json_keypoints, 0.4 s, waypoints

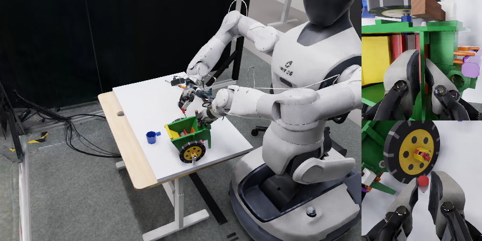R 391 -350 112, 65 66 -38, 42 -73 -54, 11. L 389 -184 142, 26 -55 -80, -93 10 -36, 4. Camera 880 695 971, -32 -71 -63, -91 41 0
{"right": {"points": [312.1, -429.2, 157.1, 384.0, -339.1, 120.3, 397.2, -361.9, 103.5]}, "left": {"points": [358.2, -118.7, 237.4, 377.9, -183.0, 137.4, 399.9, -185.3, 146.0]}}

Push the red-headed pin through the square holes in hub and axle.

{"right": {"points": [338.0, -424.4, 180.0, 398.6, -333.4, 129.7, 410.9, -347.6, 122.9]}, "left": {"points": [357.9, -118.6, 237.2, 379.4, -183.2, 137.9, 398.0, -185.2, 145.2]}}
